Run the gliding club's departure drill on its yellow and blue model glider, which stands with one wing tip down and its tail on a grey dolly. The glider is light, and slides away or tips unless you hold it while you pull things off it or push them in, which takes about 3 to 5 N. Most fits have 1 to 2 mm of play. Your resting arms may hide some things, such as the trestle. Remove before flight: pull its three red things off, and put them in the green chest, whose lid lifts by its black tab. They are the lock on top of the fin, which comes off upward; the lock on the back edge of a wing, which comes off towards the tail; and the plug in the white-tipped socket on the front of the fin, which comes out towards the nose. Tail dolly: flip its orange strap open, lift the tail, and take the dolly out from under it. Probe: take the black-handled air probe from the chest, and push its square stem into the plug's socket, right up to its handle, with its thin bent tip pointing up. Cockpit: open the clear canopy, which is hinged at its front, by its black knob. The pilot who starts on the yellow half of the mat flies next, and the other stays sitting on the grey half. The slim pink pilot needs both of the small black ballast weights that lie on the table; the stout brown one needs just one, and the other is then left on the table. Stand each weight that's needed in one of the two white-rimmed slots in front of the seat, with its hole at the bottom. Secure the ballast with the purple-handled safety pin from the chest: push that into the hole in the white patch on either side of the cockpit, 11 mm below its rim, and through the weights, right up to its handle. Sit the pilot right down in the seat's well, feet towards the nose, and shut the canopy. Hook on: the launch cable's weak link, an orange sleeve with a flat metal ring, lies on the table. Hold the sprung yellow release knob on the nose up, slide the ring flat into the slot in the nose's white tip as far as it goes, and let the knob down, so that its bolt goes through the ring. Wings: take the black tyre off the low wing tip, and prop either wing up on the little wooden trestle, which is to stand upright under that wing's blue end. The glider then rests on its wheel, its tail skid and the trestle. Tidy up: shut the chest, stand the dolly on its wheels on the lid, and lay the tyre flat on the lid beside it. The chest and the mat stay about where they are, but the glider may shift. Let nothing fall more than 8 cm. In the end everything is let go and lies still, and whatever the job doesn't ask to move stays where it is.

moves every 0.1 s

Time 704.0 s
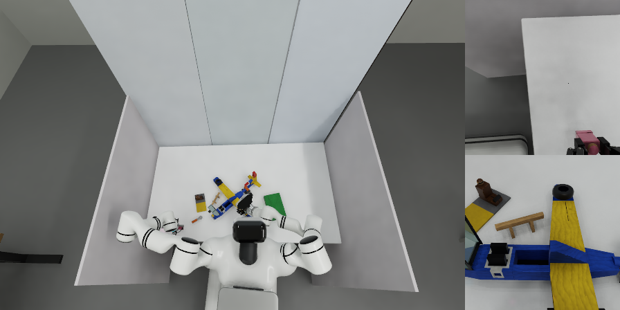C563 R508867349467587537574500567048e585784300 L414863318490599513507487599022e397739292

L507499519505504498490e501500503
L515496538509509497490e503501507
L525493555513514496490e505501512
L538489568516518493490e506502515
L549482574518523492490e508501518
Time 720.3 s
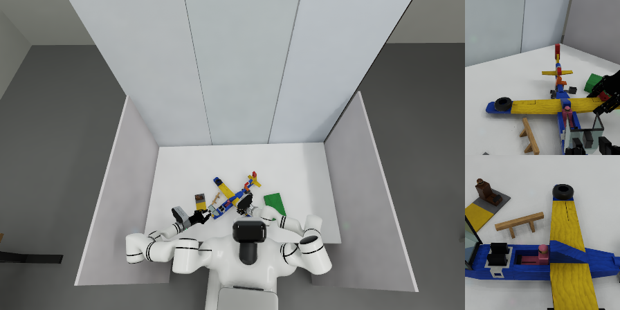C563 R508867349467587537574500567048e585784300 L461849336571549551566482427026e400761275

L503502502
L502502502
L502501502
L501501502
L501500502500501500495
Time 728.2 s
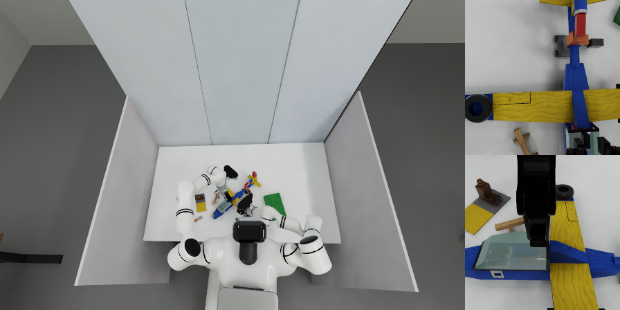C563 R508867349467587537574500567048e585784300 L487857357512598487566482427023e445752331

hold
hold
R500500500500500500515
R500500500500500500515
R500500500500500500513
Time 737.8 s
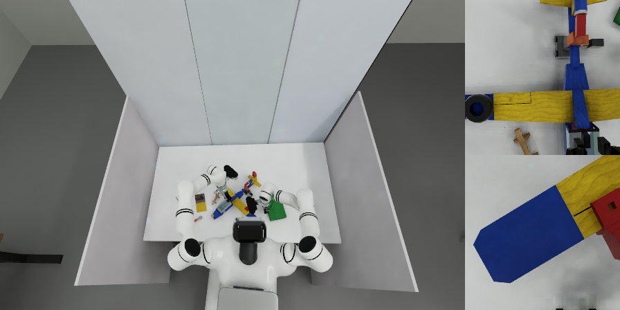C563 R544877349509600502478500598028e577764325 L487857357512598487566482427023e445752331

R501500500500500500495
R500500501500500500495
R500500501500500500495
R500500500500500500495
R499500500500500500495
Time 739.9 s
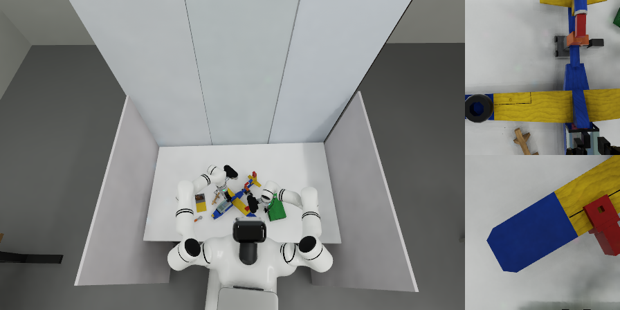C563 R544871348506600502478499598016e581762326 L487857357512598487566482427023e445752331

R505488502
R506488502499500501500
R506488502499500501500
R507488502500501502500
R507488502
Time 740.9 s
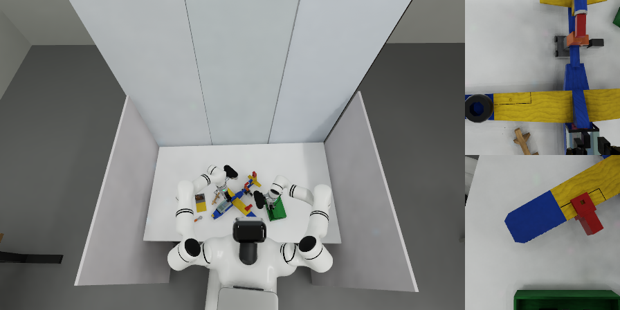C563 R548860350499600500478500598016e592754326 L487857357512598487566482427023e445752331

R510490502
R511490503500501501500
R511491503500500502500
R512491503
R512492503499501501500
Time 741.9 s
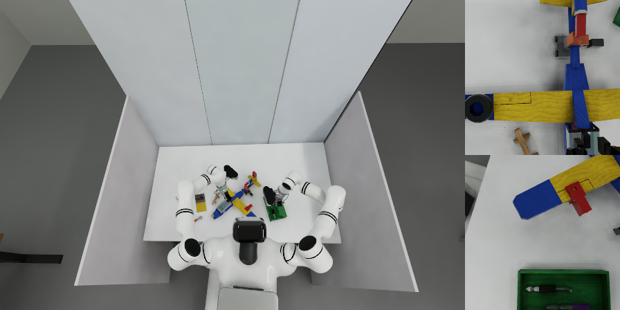C563 R557852352493600499477499597016e603748322 L487857357512598487566482427023e445752331

R514494503
R514495503499501501500
R514495503
R515496503500502501500
R515496503500501502500
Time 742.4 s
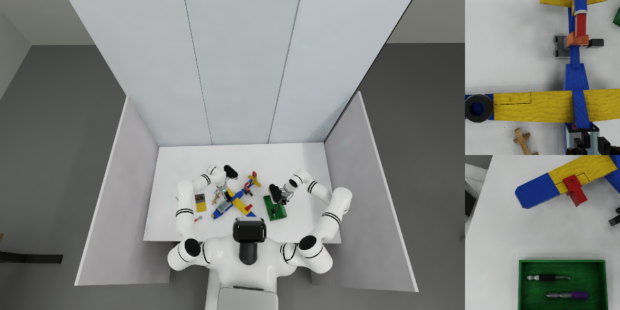C563 R563849353490599498477499597016e607746320 L487857357512598487566482427023e445752331

R515497502
R515498502499501501500
R515498502
R516499503500502501500
R516499503500501501500
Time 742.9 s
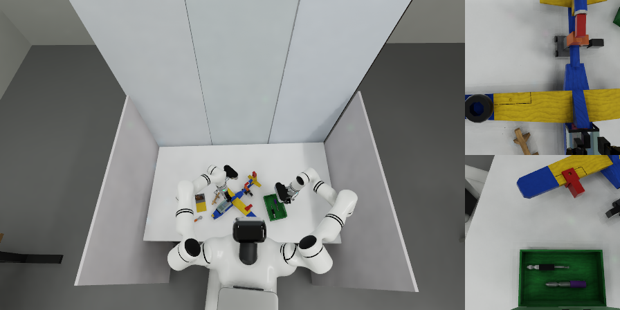C563 R568848354487599498477499597016e610745317 L487857357512598487566482427023e445752331

R517500502499501501500
R516501502
R515501502499501501500
R515501502499501502500
R516502502
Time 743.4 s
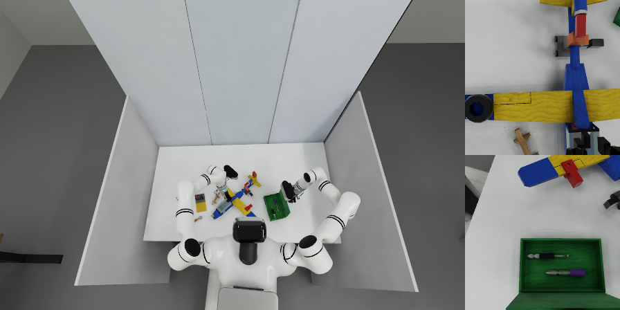C563 R575848356483599497478499597016e612745315 L487857357512598487566482427023e445752331

R515503502500501501500
R514503502
R515504501499501501500
R514504501499501502500
R512505501
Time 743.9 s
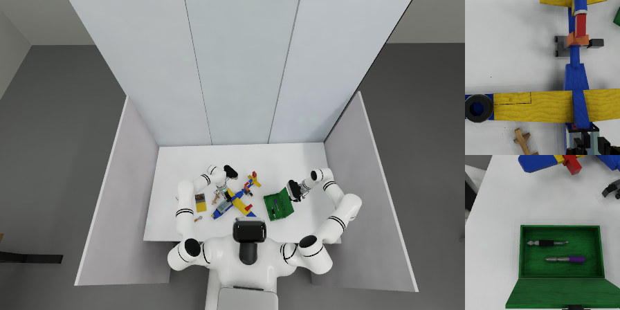C563 R582849357481598497478499597016e613747314 L487857357512598487566482427023e445752331

R511506501499501502500
R511506501
R510506500499501502500
R509507500
R509507500499501502500
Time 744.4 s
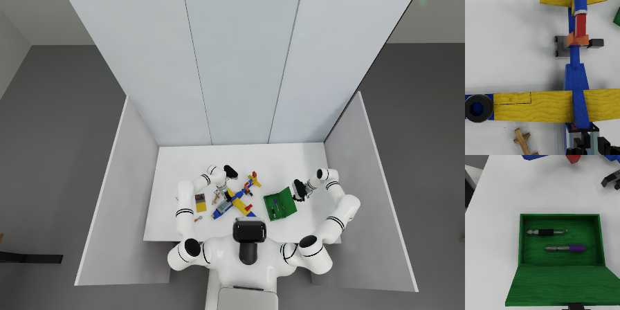C563 R587852359478597497478499598016e612749314 L487857357512598487566482427023e445752331

R508507500
R505505499
R503505499499500501500
R503505499499500502500
R504505499
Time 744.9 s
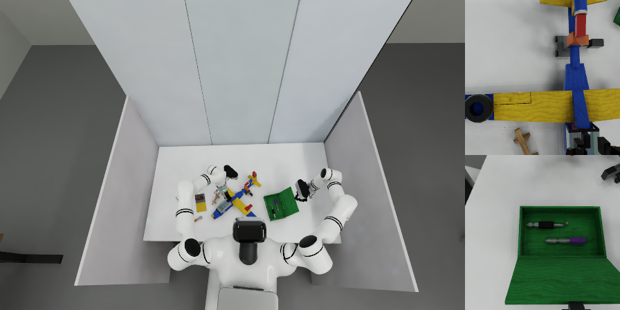C563 R591855359476597496479499598016e610752315 L487857357512598487566482427023e445752331

R502504499
R501503499499499501500
R499502499499499501515
R498501499499500501515
R498500499499500500511
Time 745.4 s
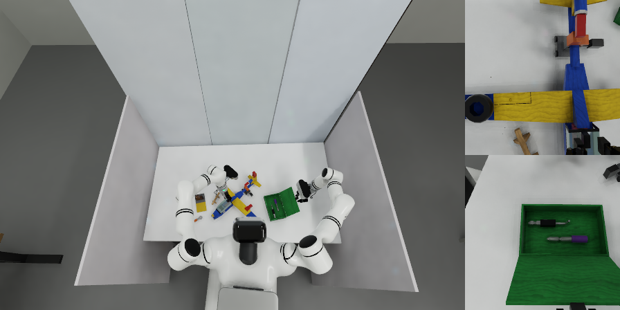C563 R592856359475597495479500598029e608753316 L487857357512598487566482427023e445752331

hold
hold
hold
hold
R501498500
R502495500
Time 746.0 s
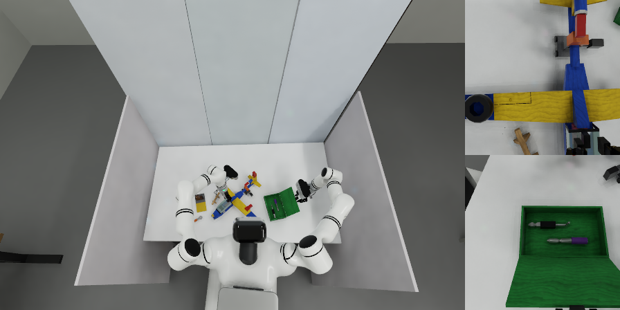C563 R591855359475597494478500598030e608752316 L487857357512598487566482427023e445752331

R503492501
R504489502
R504489502
R504489502
R503492502
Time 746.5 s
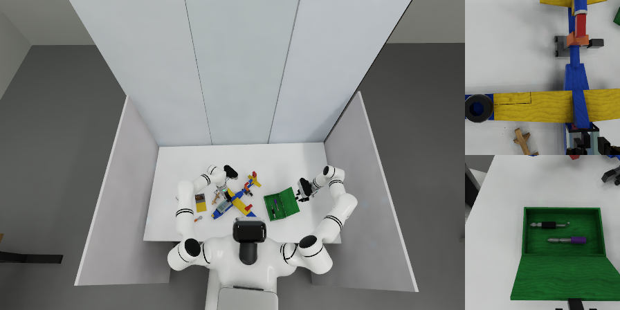C563 R593851359475597494478500598030e610750316 L487857357512598487566482427023e445752331

R502495502
R500497501
R500497501
R501498501
hold
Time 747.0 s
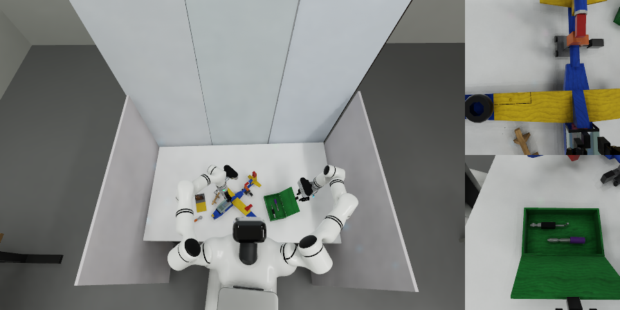C563 R593850359475597494478500598030e610749316 L487857357512598487566482427023e445752331

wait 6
R498500500e500501499
R492500498498502500500e498502500
R485500495496504500500e495505502
R477500494494505499500e492507504
R474499494493506498500e489508506
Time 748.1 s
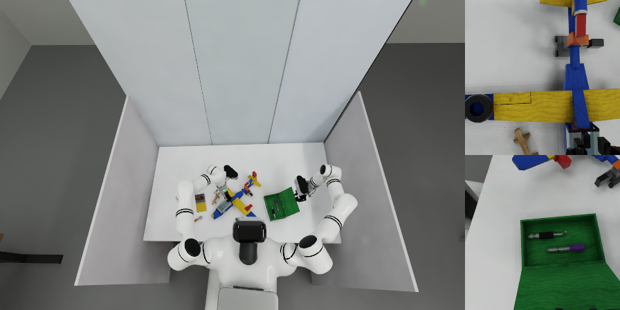C563 R587849358476597490488507599030e609751316 L487857357512598487566482427023e445752331

R472498495493507497500e487509507
R473497496494508496500e487509506
R475497497494508496500e486509506
R479496499495509495500e486509506
R482496501497509495500e487508505
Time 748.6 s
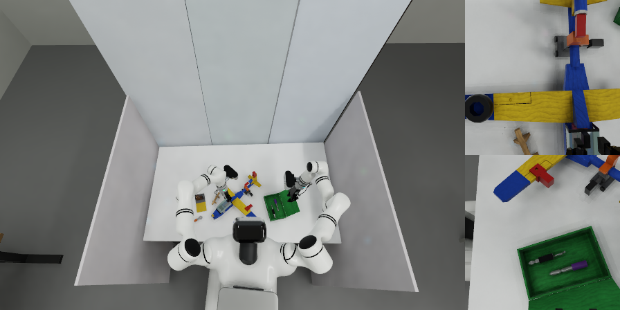C563 R576847357481597484508518598030e603755319 L487857357512598487566482427023e445752331

R485496501498507496500e489507504
R490497501498506496500e491505504
R493498501499503497500e493503503
R496499501e497502501
R498500500
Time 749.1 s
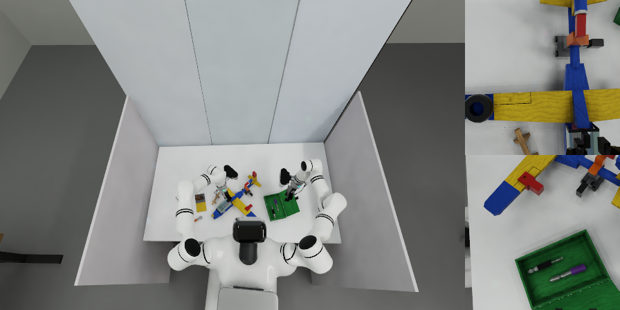C563 R573846357484597483517519597030e600757320 L487857357512598487566482427023e445752331

R498501500
R498501500
hold
hold
R499501500e499501500
R498506499500503499500e498505498
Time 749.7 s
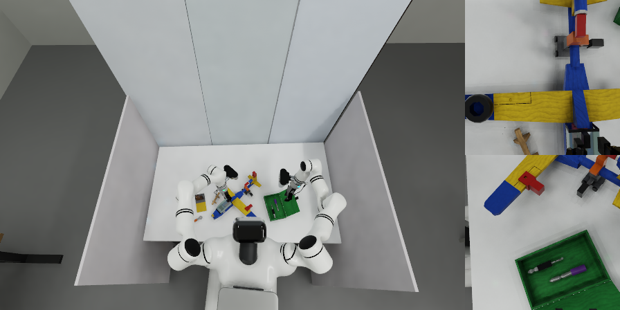C563 R572846357484597483517519597030e599758320 L487857357512598487566482427023e445752331

R497512497499508497500e495511496
R495518494499511496500e493516494
R493522492499513495500e491520491
R492524491499515495500e488523489
R491526492500518494500e486525487
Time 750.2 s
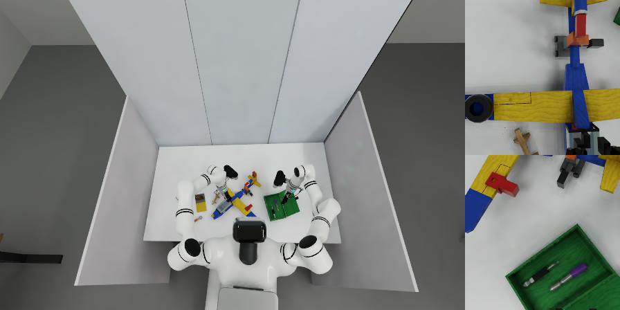C563 R570856355490598486543517589030e595767316 L487857357512598487566482427023e445752331

R490526492500521494500e484526485
R489525493501522495500e482526483
R490523494502524495500e482525482
R491521495503525495500e481523481
R492519495503525495500e481521481
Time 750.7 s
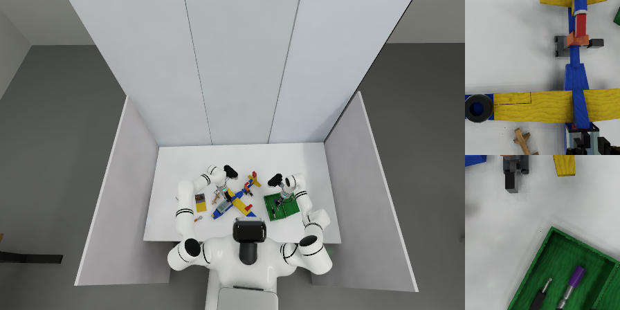C563 R566867353495600493579508561030e586779308 L487857357512598487566482427023e445752331

R494516495503525496500e481519481
R495513495503523497500e482516482
R497511495503521497500e484513484
R498509496502517498500e486510487
R500506496501513498500e489507491
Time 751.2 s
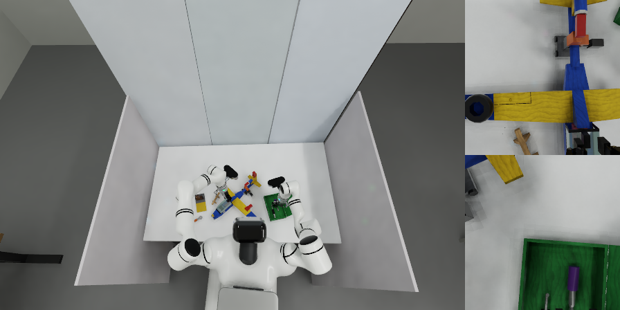C563 R564872352500600500596500526030e578785301 L487857357512598487566482427023e445752331

R500504497501508499500e494504494
R499502498e498502497
hold
hold
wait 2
R500502502
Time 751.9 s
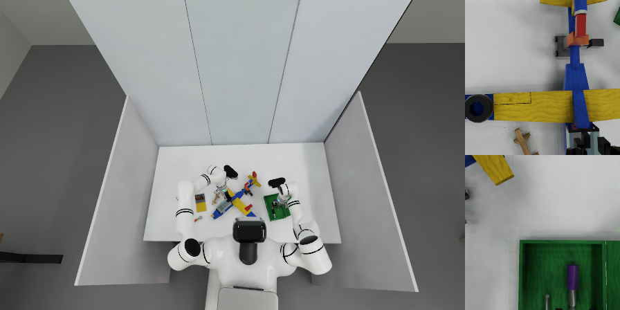C563 R564873352500600500598500522030e577786300 L487857357512598487566482427023e445752331

R499503505
R498503509
R498503512e505491515
R498503513500500500494e506490516
R501503514500500499494
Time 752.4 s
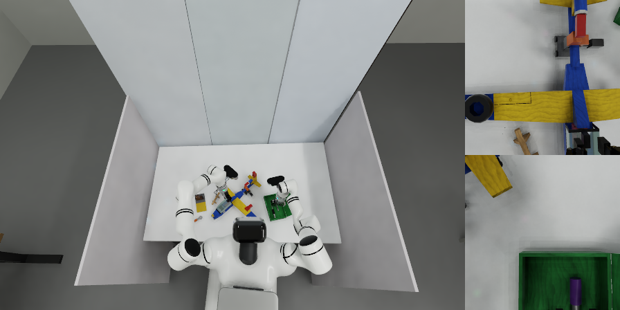C563 R563875356500600500598500521028e577783304 L487857357512598487566482427023e445752331

R500502514501500499494
R498502512
R499501508
R499502507e503493510
R499504507e503492511
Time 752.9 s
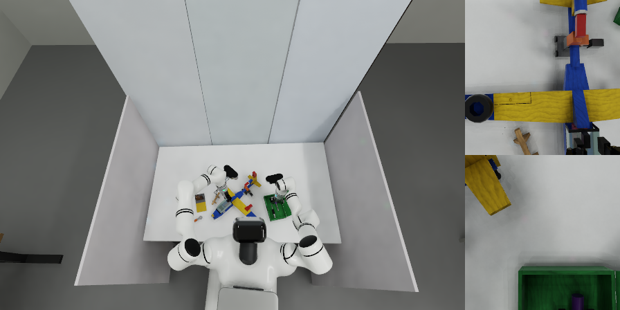C563 R562877360500600500598500521024e576781309 L487857357512598487566482427023e445752331

R502503507
R501503505
R501504502
R500505501
R500504501
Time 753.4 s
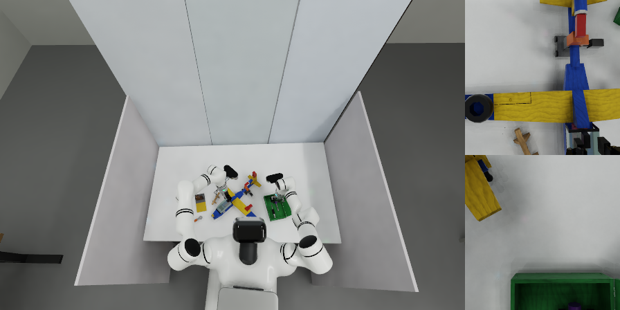C563 R563880361501600500598499521024e576779311 L487857357512598487566482427023e445752331

R498502501
R498500501500500501477
R498500500500500501477
R500500500500501500488
R500500500500500500489
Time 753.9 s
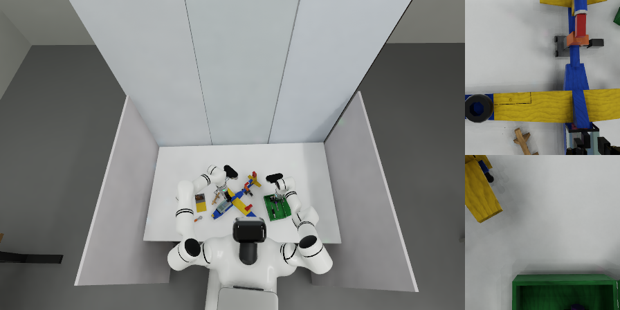C563 R562880361500600500598499521012e576779311 L487857357512598487566482427023e445752331

R500500500500500500489
R500500500500500500489
R500497500
R500494500
R501491499e509497502
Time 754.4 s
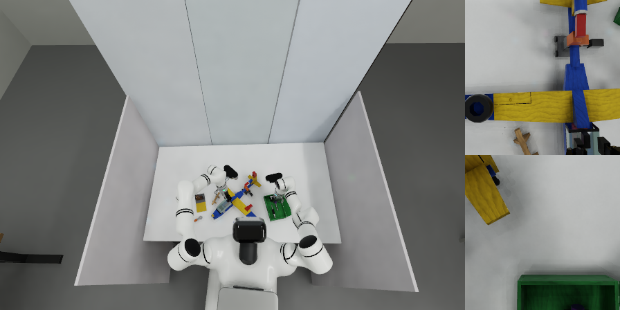C563 R561878361500600501598500521012e576779311 L487857357512598487566482427023e445752331

R503489499e511497502
R504492501
R503496500
R502498499
R502499499
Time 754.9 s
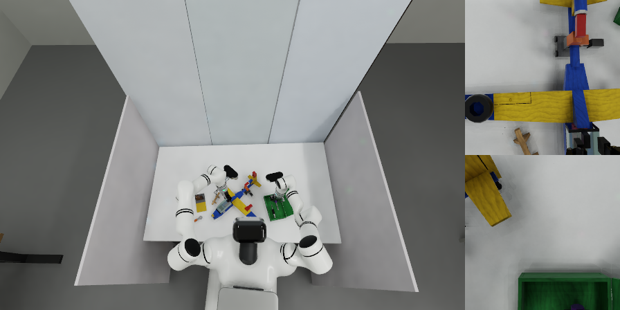C563 R562875361500600501598500521012e579778311 L487857357512598487566482427023e445752331

R502500499
hold
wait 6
R499499499499501500490e499499501
R496498497499504501490e499500501
R491494496499507502490e499500500
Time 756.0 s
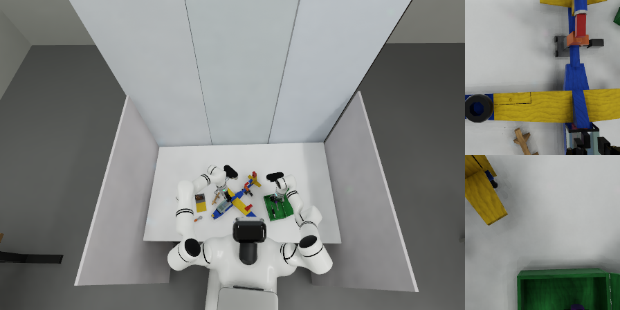C563 R561875360500600499599500517012e579778311 L487857357512598487566482427023e445752331

R487492493498509503490e499501499
R484491489496512503490e497501499
R481488486495515503490e497501499
R477485485495516504490e497502499
R477483484494517504490e497502498
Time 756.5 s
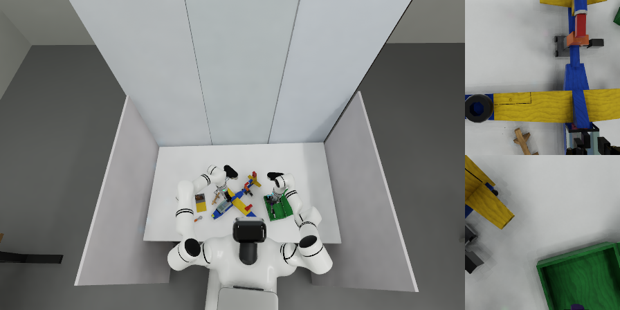C563 R553868354494600493599505489012e578779311 L487857357512598487566482427023e445752331

R478482481493519503490e496502498
R479481479493519502490e497503497
R479480479493519502490e497503497
R483479478492519501490e497503497
R485478478492518500490e496502498
